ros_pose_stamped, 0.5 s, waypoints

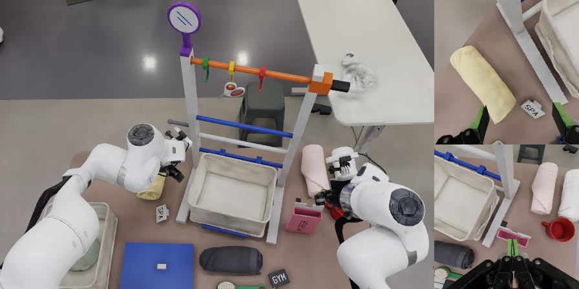R 406 -323 349, 49 13 -86, 22 -97 -2, 0. L 570 157 200, 23 -8 -97, -64 -76 -9, 87. Camera 3 -10 1233, 55 0 -84, -1 -100 0
right_pose: {position: {x: 0.4060, y: -0.3231, z: 0.3495}, orientation: {x: -0.959, y: -0.106, z: -0.261, w: 0.039}}
right_gripper: {position: 0.0000}
left_pose: {position: {x: 0.5703, y: 0.1567, z: 0.2004}, orientation: {x: -0.930, y: 0.345, z: -0.123, w: 0.002}}
left_gripper: {position: 0.0868}

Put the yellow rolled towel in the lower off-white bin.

right_pose: {position: {x: 0.4060, y: -0.3232, z: 0.3493}, orientation: {x: -0.959, y: -0.106, z: -0.261, w: 0.039}}
left_pose: {position: {x: 0.6344, y: 0.2377, z: 0.1037}, orientation: {x: -0.984, y: 0.058, z: -0.169, w: -0.010}}
left_gripper: {position: 0.0864}
